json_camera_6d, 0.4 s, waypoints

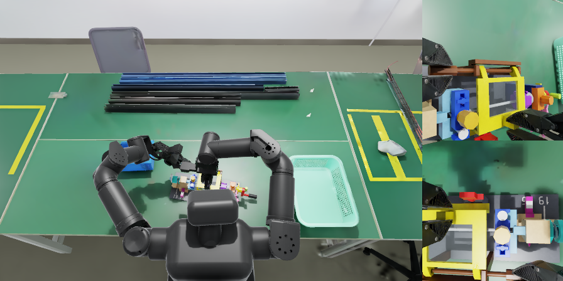R -15 230 1313, 1 56 83, 17 -81 55, 18. L -115 152 1401, 69 48 54, -18 84 -52, 16. Camera 1384, -1 -54 -84
{"right": {"position": [-0.015, 0.230, 1.313], "rotation": [-0.985, -0.139, 0.102, 0.172, -0.814, 0.555], "gripper": 0.018}, "left": {"position": [-0.115, 0.152, 1.401], "rotation": [0.700, -0.265, -0.663, -0.176, 0.837, -0.519], "gripper": 0.016}}

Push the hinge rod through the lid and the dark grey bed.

{"right": {"position": [-0.015, 0.230, 1.313], "rotation": [-0.985, -0.139, 0.103, 0.173, -0.815, 0.554], "gripper": 0.000}, "left": {"position": [-0.106, 0.154, 1.399], "rotation": [0.698, -0.264, -0.666, -0.179, 0.836, -0.519], "gripper": 0.000}}
